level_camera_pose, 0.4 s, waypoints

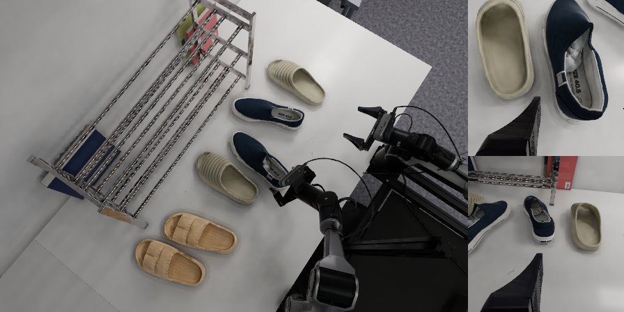R 406 1051 408, -79 37 50, 50 -9 86, 100. L 174 1105 225, -44 76 48, 75 1 66, 100. Camera 1193, 0 96 27, 100 0 0
R601763352421537550550491586100 L543776306456576548575501566100

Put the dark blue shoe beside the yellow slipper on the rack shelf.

L540787313458577548575500566100
